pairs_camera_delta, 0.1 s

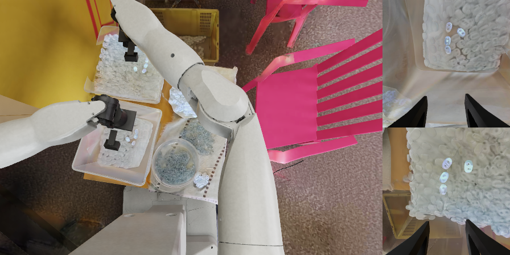R -205 -317 853, -1 17 98, -100 -5 0, 40. L -236 -17 795, 0 16 99, -98 -18 3, 41. Camera 959, 0 -17 -99

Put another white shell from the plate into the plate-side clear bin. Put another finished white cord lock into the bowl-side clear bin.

R: position x=+2 y=+0 z=+2 rotation rx=-0.3 ry=+0.3 rz=+0.0 grip=+1 | L: position x=-2 y=+3 z=+3 rotation rx=-1.0 ry=-0.6 rz=-0.2
